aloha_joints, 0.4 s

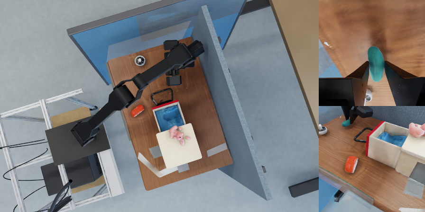R joints 17 144 128 -79 -13 30, 435 173 32, -14 19 -97, -25 -96 -15, 21. Camera 300 -86 1290, 3 8 -100, 95 -33 0
[0.296, 2.514, 2.237, -1.373, -0.222, 0.531, 0.25]

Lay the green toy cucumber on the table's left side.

[0.294, 2.520, 2.216, -1.347, -0.226, 0.521, 0.17]
